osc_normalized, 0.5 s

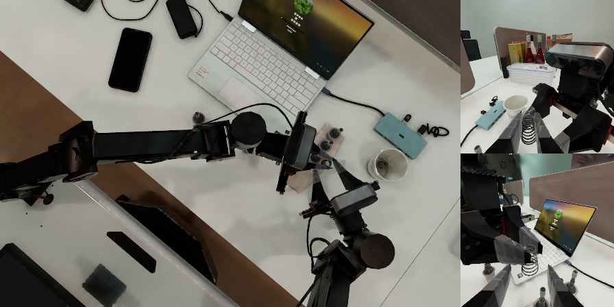R 467 -227 158, 49 87 0, 87 -49 0, 41. L 469 -221 187, 36 -93 0, -93 -36 -1, 14. Camera 294 -110 889, 10 7 -99, 62 -78 0

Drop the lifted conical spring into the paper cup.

[0.014, 0.013, 0.009, -0.007, -0.003, -0.010, 0.77, 0.000, -0.001, -0.003, 0.000, 0.000, 0.000, 1.00]
